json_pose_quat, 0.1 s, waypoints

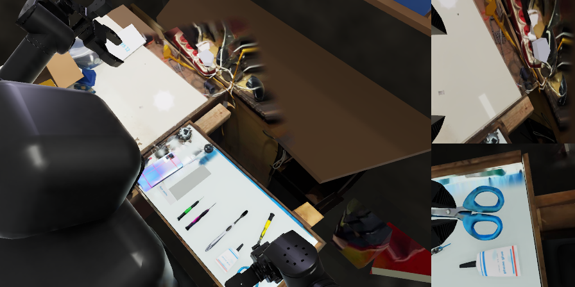R 262 -247 62, 2 -1 -100, 13 99 -1, 14. L 368 545 230, 48 -26 -84, -49 -87 0, 94. Camera 96 -232 970, 33 36 -87, 74 -67 0
{"right": {"position": [0.262, -0.247, 0.062], "rotation": [0.009, 0.066, 0.998, -0.004], "gripper": 0.014}, "left": {"position": [0.368, 0.545, 0.230], "rotation": [0.070, 0.927, -0.241, 0.277], "gripper": 0.094}}

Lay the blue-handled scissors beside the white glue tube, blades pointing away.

{"right": {"position": [0.253, -0.250, 0.031], "rotation": [0.011, -0.006, 1.000, -0.002], "gripper": 0.000}}
